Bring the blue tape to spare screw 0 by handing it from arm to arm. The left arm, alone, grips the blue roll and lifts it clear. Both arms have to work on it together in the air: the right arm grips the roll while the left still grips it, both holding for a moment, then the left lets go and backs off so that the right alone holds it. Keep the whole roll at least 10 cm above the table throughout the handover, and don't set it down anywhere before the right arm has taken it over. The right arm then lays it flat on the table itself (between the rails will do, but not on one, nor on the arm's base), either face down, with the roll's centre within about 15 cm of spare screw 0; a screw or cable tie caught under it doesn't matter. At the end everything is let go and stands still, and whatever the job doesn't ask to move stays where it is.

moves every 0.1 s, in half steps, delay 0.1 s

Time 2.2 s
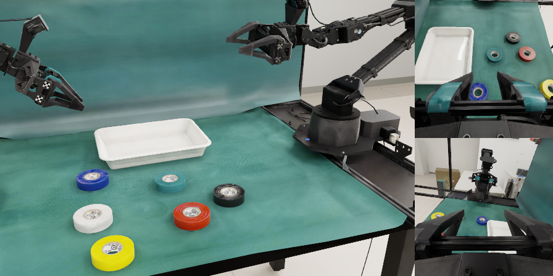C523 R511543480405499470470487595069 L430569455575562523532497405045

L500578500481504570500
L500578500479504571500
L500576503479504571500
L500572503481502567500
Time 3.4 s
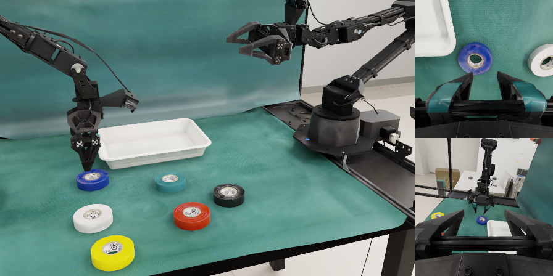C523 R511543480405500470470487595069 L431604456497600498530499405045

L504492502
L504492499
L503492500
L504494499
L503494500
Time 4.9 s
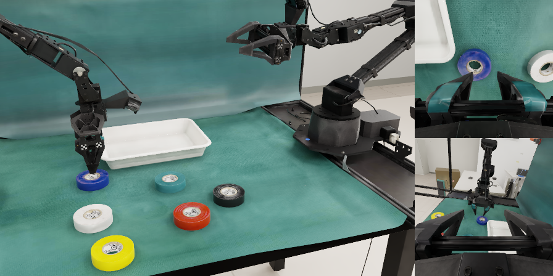C523 R511543480405500470470487595069 L434606456501600499529499404045

L492544497
L489542497
L486542497
L486538497
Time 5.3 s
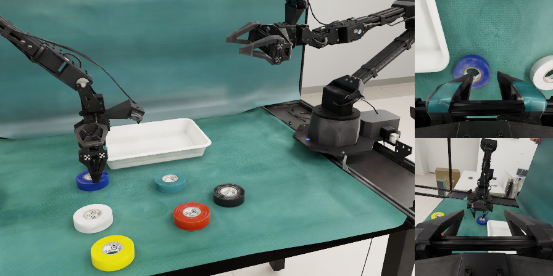C523 R511543480405500470470487595069 L435612456501600500528499404045

L486538497
L486528497
L486520497
L486516497
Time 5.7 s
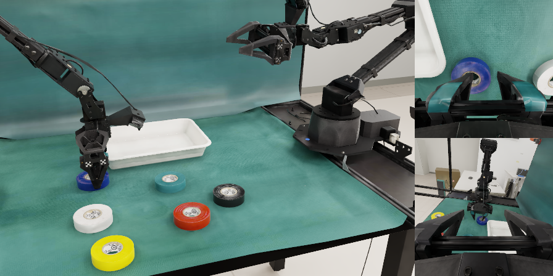C523 R511543480405500470470487595069 L435615456501600500528499404045

L486514497
L486514497
L489510497
L493506498
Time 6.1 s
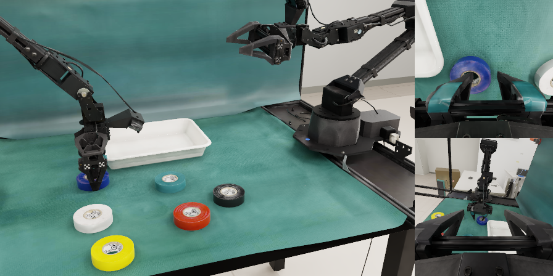C523 R511543480405500470470487595069 L434617455500600499528499404045

L496504498
hold
hold
hold
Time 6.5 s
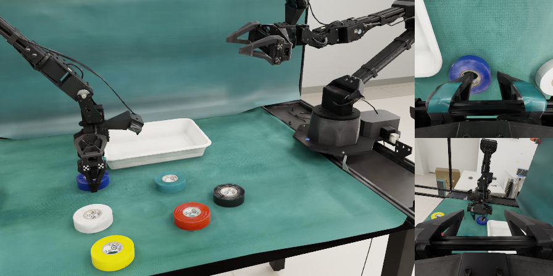C523 R511543480405500470470487595069 L433617455499600499528499404045

hold
R500500500500500500470 L499500501500502500460
R500500500500500500470 L500500500499502499460
R500500500500500500482 L500498500499500499470
L500498500500500500477
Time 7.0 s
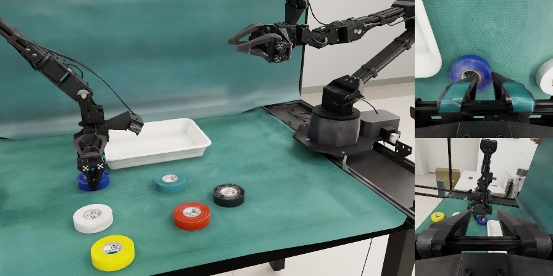C523 R511543480405500470470487595041 L433617455499600499527499404024

L500498500500500500477
L499500499500500500477
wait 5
L500484500
L501470501
L510436502505500482490
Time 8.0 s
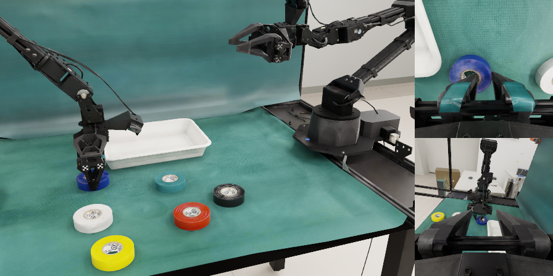C523 R511543480405500470470487595040 L432617455498600498527499404024

L522408506513500461490
L532396508517500443490
L536396510521500434490
L548398510521502429490
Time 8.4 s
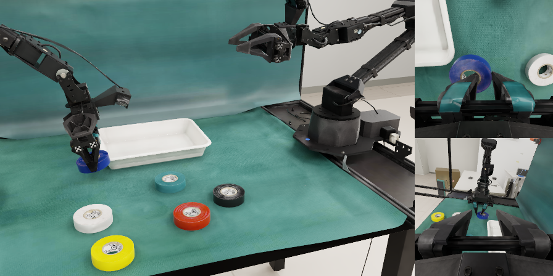C523 R511543480405500470470487595040 L435603455521598505527499404024

L553402510521502429490
R499512501 L563404512521502429490
R497524506497502497500 L569406512521502429490
R494554514492506497500 L579408514521504429490
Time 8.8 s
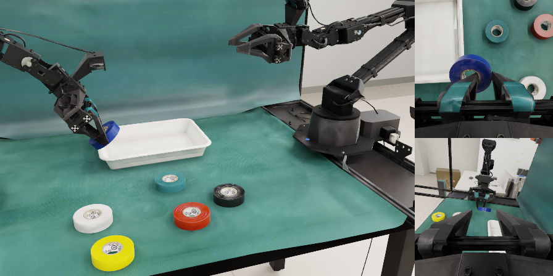C523 R510544480405500470470488595040 L442587457559579517527500404024

R489582521487508495500 L586410516521504429490
R461586514480510494500 L596412517521502429490
R436582508479510492500 L601418518519504430490
R415554491486504494500 L604426518519504433490
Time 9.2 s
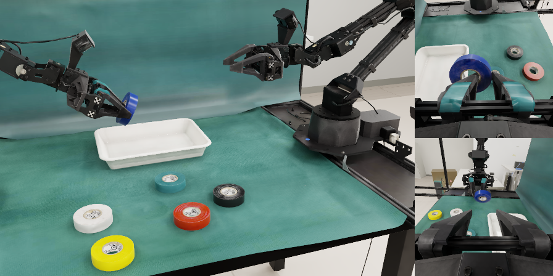C523 R506557482403501475475497597040 L456573461586546524527501404024

R404526483494502500500 L608428516519504433490
R409496481 L600432516516504444490
R419486480500500506500 L586440513513504455490
R442482485500500506500 L565454508509502472490
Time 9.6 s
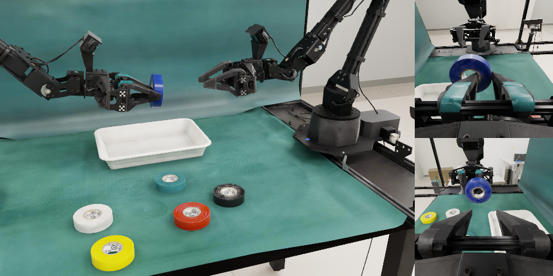C523 R491565480403504476476502597040 L471564464596512526526501403024

R461486490 L548464504505502482490
R480482494500500506500 L528474501502502490490
R492482497500500506500 L517480501502502493490
R496482498500500506500 L511482498
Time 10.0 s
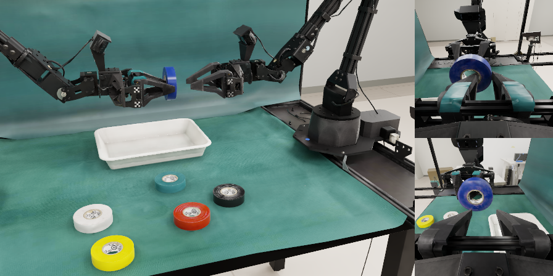C523 R485565479403504477477502597040 L477561465597504526526502403024

R496482498500500506500 L510484499
R496482498500500506500 L510484499
R497482497500500506500 L510482499
R499484499 L507486499
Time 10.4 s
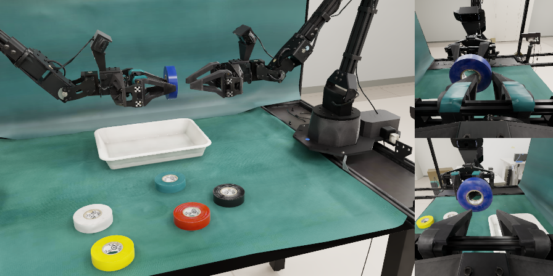C523 R485565479403504477477502597040 L478560465597503525525502403024

R499486499 L504494499
R501490499
R500492497
R501496499
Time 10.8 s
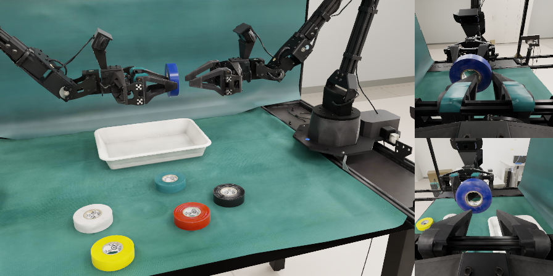C523 R484564479403502477477502597040 L479559465597501525525502403024

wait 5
R494496500
R490494501
R486492502
R489494505
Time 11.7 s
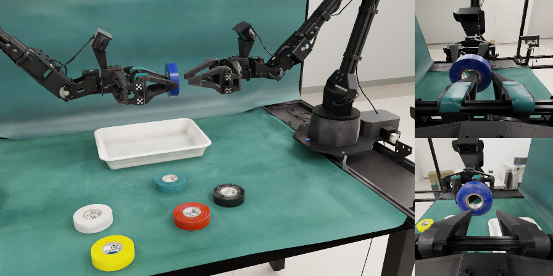C523 R484562478403502476476502597040 L479559465597501525525502403024

R489496505
R486494508
R483494508497502500500
R485498511
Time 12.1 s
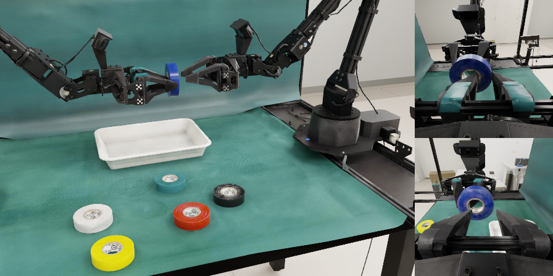C523 R482560477403501475475501597040 L479559465597501525525502403024

R486506508
R483506505
R480506502
R481506504
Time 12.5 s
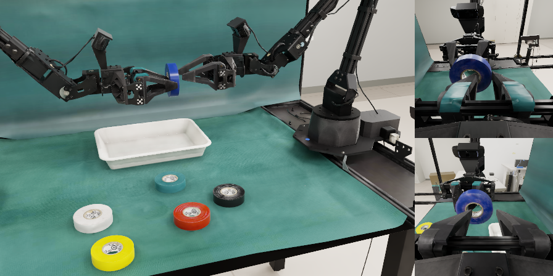C523 R480559477403500475475501597040 L479559465597501525525502403024

R481508504
R481510504
R480506502
R486506505
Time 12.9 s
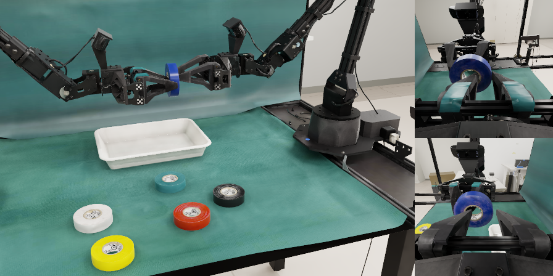C523 R477559477403500475475501597040 L479559465597501525525502403024

R484506507
R481508504
R481510504
R489508505
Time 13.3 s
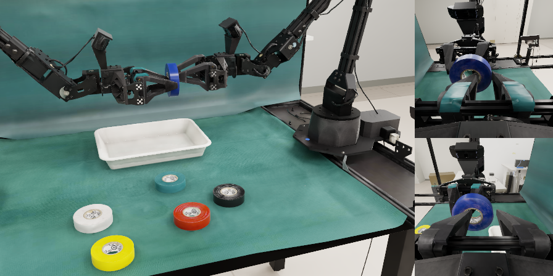C523 R475559476403500475475501597040 L479559465597501525525502403024

R493506507
R496504507
R496504507
R494504508
R494504505
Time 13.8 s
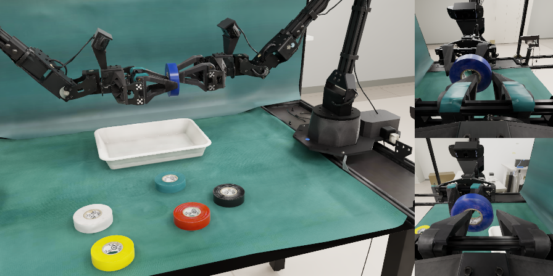C523 R474560476403500475475501597040 L479559465597501525525502403024

R497506503
R500504503
hold
hold
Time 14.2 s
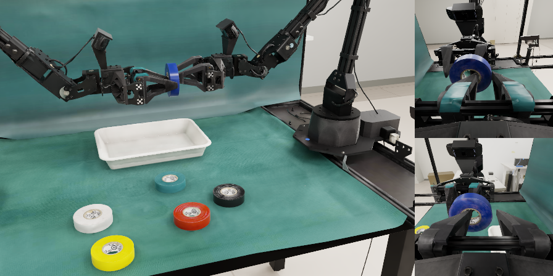C523 R474560476403501476476502597040 L479559465597501525525502403024

R500502503501500499460
R501500501500500500460
R501498499501498501474
R501498499500500500477
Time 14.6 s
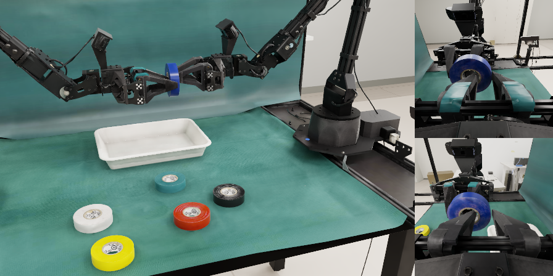C523 R474561477403502476476502597023 L479559465597501525525501403024

R501498499500500500477
R501498499500500500477
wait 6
L500500500501500501514
L500500497501500501514
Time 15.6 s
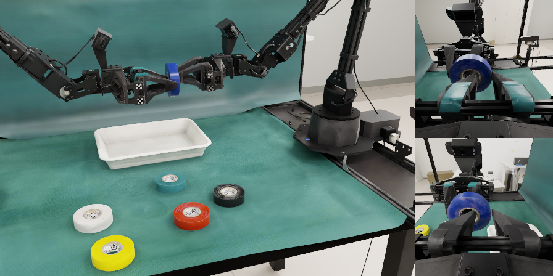C523 R474561477403502476476501597023 L479559465597501525525501403025

L497500500499500501511
hold
hold
hold
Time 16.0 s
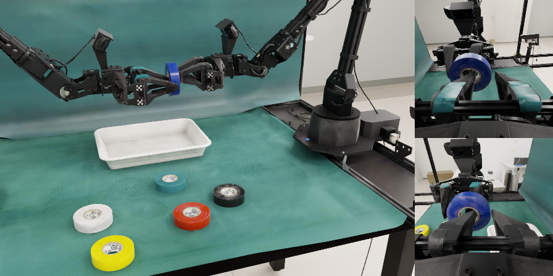C523 R474561477403502477477502597022 L479559465597502525525503403036

hold
L499496501
hold
L486496497
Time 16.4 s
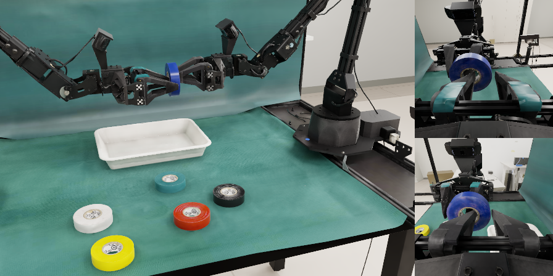C523 R474561477403502476476502597022 L479559465597502525525502403036

L473498495
L437502482
L409504476
R506500503504500496490 L405504474
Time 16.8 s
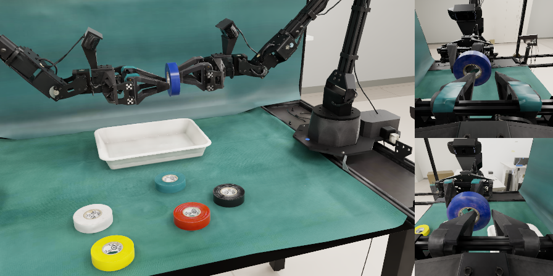C523 R474560477403502476476502597022 L472558463597501525525502403036

R511500503512500492490 L416506477
R529506519528502477490 L441508484
R544510533539504466490 L461510490
R564520560550506454490 L479512495
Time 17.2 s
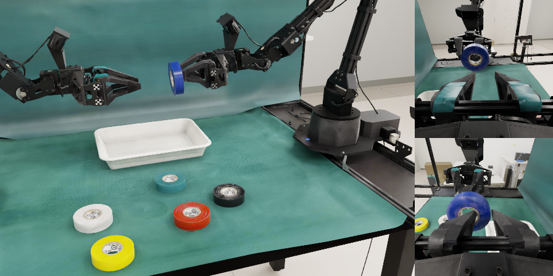C523 R477560478403511477476494597022 L459557459597500525525501403036

R576530582551510447490 L490512498
R585540609552514441490 L497516500
R592542619549514438490 L500516500
R591546626539516436490 L500516500
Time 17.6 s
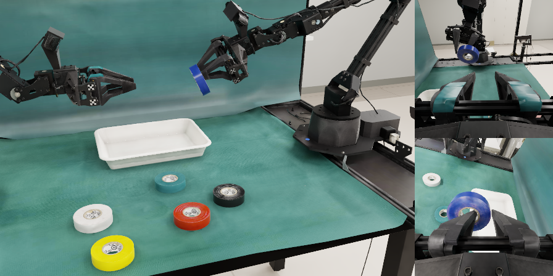C523 R492565492412546490474470592022 L457557459597500525525501403036

R590546629530520436490 L500516500
R589554630522522436490 L499514501
R589558630516522435490 L500512503
R585566629505522435490 L500504500
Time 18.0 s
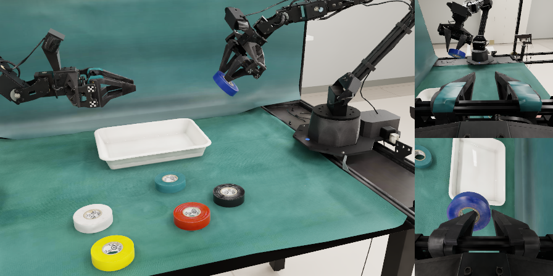C523 R509573515435575510469462587022 L457558459597501525525501403036

R582578623498522433490
R577592614488518435490
R573602607481514436490
R562618593478512447490
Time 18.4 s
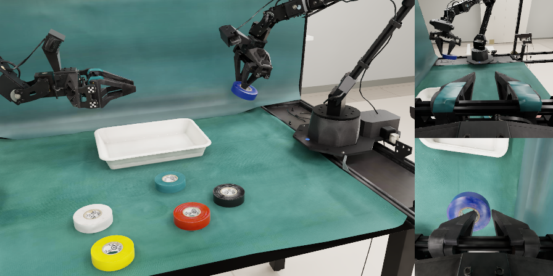C523 R524587537469594515466474590022 L457559459597501525525501403036

R555630583476512457490
R538628555482510475490
R526618536491510487490
R516592515495508494490
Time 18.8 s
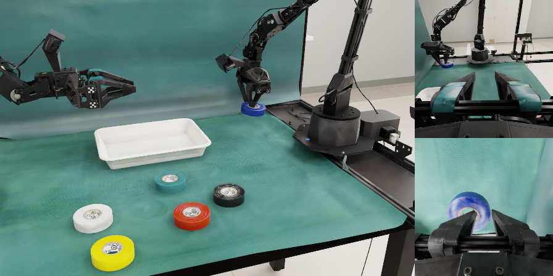C523 R531607550490599507469490594022 L457559459597501525525501403036

R517570498495504494490
R517548492495502494490
R516538491495502494490
R516532491495500494490
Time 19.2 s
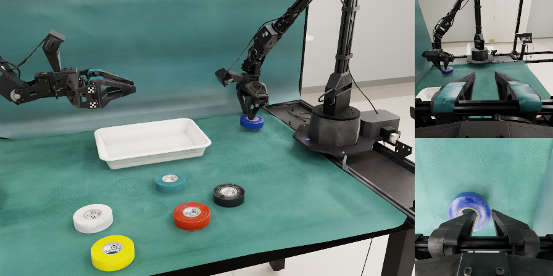C523 R531617552490599508471489595022 L457559459597501525525501403036

R517530489495500494490
R519524488495502494490
R517518489495500494490
R519516488493500493490
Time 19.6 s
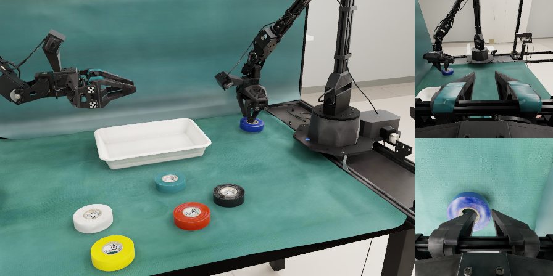C523 R531619553490599508471489595022 L457559459597501525525501403036

R517514489493500493490
R517514489493502496490
R516512491495500494490
R514510492496502496490
R509506495
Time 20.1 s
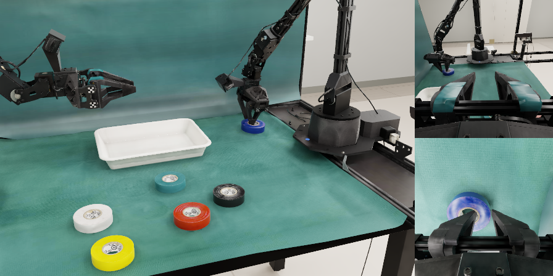C523 R532620552492599507470491595022 L457559459597501525525501403036

R507506496
R507506496
R506504497
hold
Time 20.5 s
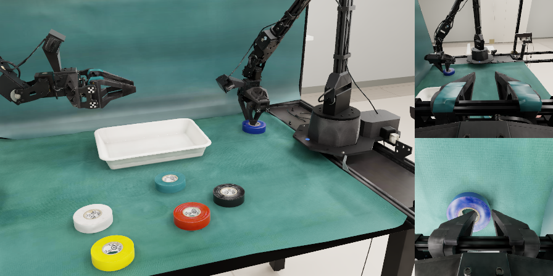C523 R533621551493600506470492595022 L457559459597501525525501403036

hold
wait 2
R500500500500500500518
R500498500500500500518
R499490501500498500515
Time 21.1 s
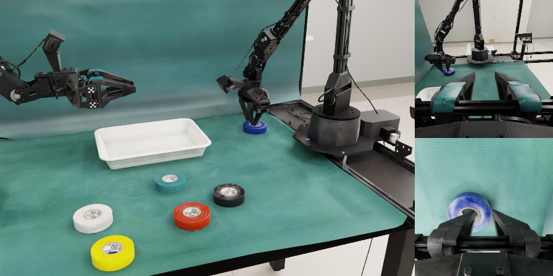C523 R534621551493600506471493595030 L457559459597501525525501403036

R497482503
R494460503
R490438507
R488410511505500506500
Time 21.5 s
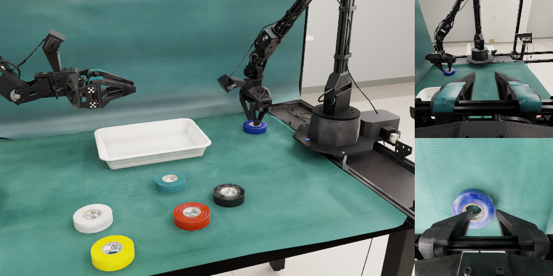C523 R535619549496600503470496595038 L457559459597501525525501403036

R485390511505500506500
R487406512505500506500
R487428512504500504500
R487456512504500504500
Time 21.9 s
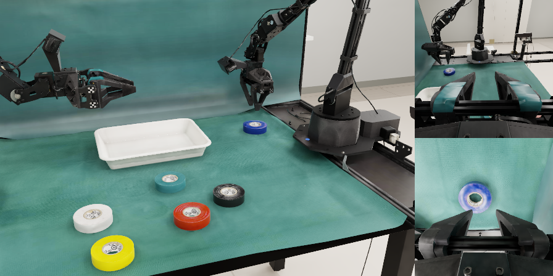C523 R535605549495600503470495595038 L457559459597501525525501403036

R485472511504500507500
R485480511505500506500
R484482512505498506500
R485484511504498504500
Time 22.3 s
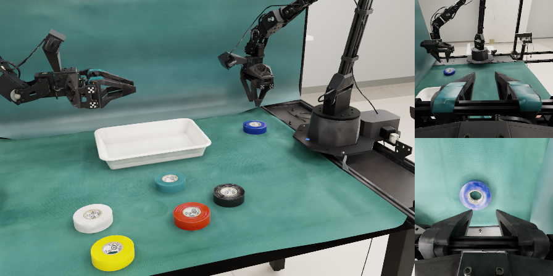C523 R536603550495600503471495596038 L457559459597501525525501403036

R485484511505498506500
R488486508
R491490505
R494496503
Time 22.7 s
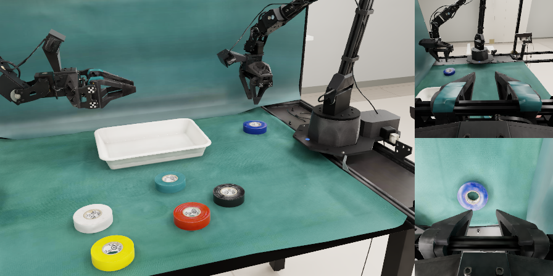C523 R534601551494600505471493595038 L457559459597501525525501403036

hold
hold
hold
hold
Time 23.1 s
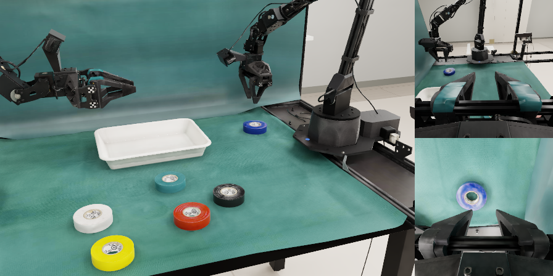C523 R534601551493600506471493595038 L457559459597501525525501403036

hold
hold
hold
hold
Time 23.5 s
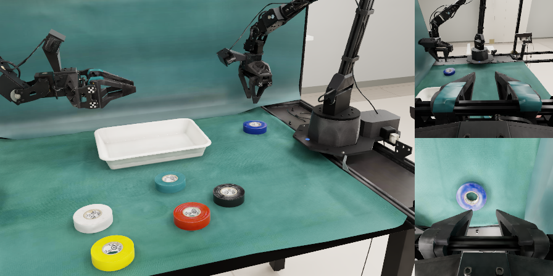C523 R534601551493600506471492595038 L457559459597501525525501403036

hold
hold
hold
hold
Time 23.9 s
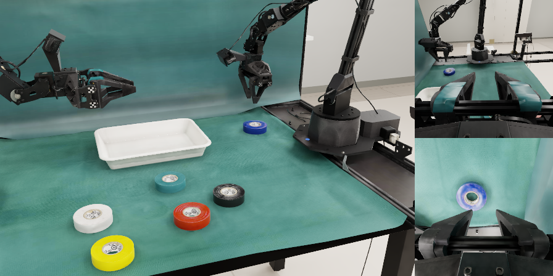C523 R534601551493600506470492595038 L457559459597501525525501403036

done
